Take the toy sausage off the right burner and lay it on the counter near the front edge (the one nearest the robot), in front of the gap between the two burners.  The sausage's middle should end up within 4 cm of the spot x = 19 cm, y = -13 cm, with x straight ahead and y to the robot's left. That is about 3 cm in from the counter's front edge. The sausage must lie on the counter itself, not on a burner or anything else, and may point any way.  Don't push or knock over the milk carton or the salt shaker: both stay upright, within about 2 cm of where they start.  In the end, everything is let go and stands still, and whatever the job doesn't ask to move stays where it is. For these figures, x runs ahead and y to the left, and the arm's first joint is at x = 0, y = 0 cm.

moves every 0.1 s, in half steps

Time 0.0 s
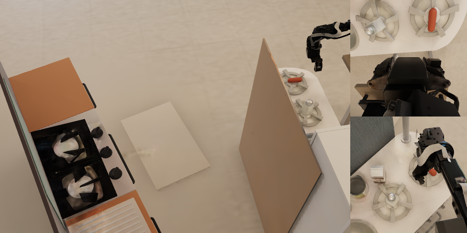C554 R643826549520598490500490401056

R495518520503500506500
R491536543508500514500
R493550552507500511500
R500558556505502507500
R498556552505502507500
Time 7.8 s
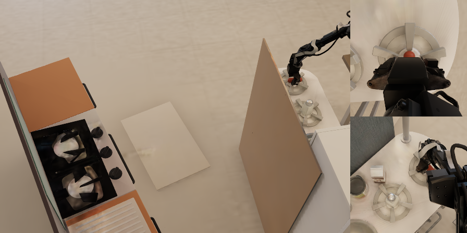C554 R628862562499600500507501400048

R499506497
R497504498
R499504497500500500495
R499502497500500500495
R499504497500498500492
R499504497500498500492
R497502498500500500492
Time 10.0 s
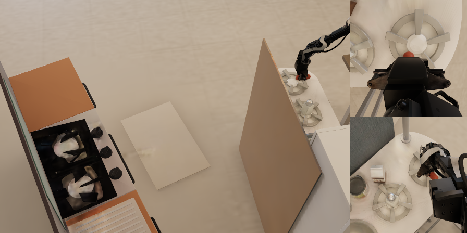C554 R636853556501600499508499400021

R541482450500492500500
R536492454502492501500
R540504452501492503500
R540508452502492501500
R529528462500492500500
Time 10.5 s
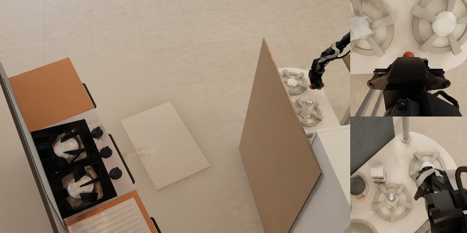C554 R647854546501600499512499401021

R520550470499490502500
R511536481500494500500
R512534488500494496500
R501536494500492500500
R501532494498494499500
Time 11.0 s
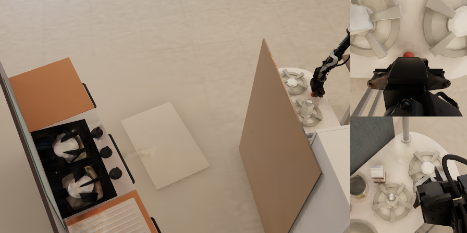C554 R650864542500600500517500401021

R499522495
R495508497
R492502498
R492500498502498501521
R492500498502498501521
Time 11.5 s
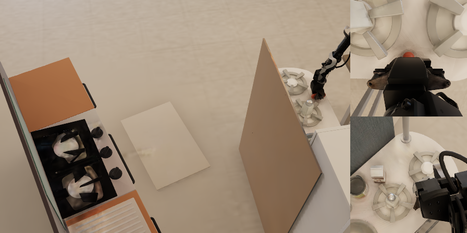C554 R651866542501600499517499401029

R492498498501498503513
R494500499
R494500499
R494498499
R495500497
R494478499500498500514
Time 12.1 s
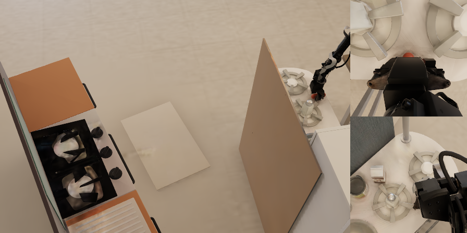C554 R651866542501600499517499401045

R494456499500498500514
R499430497501498503507
R503408499
R514404499
R523406500
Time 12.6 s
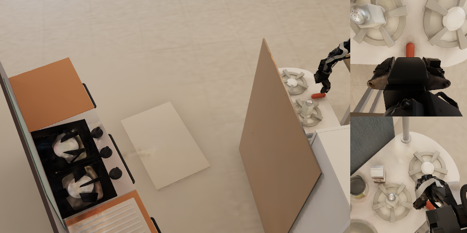C554 R652850541500600499518499402055

R535424500
R543442502
R526468503
R508488502
R502496501
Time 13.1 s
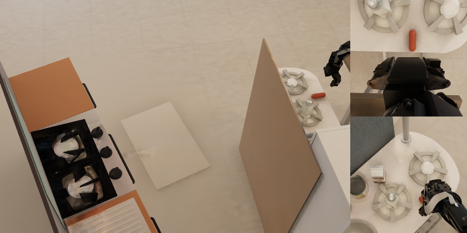C554 R659839541498600499517500402055

R502496501
R499496502
R502496501
hold
hold
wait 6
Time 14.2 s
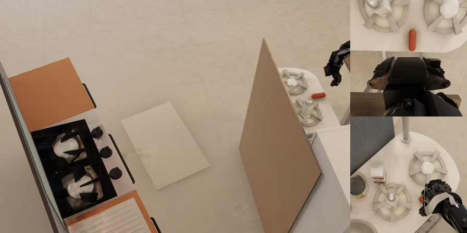C554 R659839541498600500518500402055

hold
hold
hold
hold
hold
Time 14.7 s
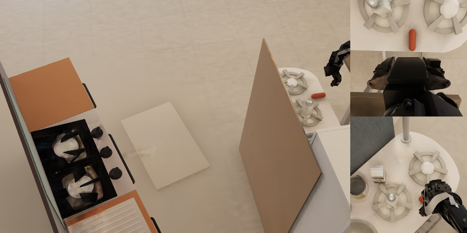C554 R659839541499600500518500402055

done
